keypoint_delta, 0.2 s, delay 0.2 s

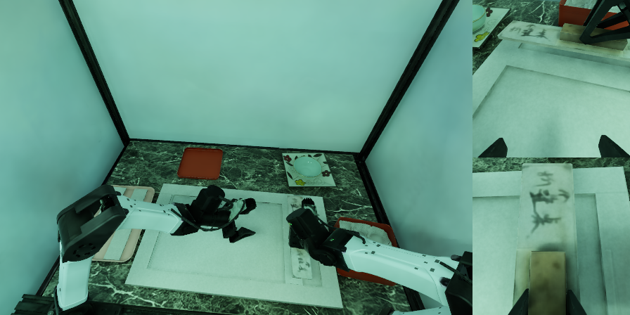R 218 728 375, 2 76 65, 99 6 -11, 29. L 51 729 404, 85 50 16, 18 0 -98, 79. Camera 817, 1 72 70, 100 -1 0

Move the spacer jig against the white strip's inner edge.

R472492503519503498497499499 L442471497514489533480491533
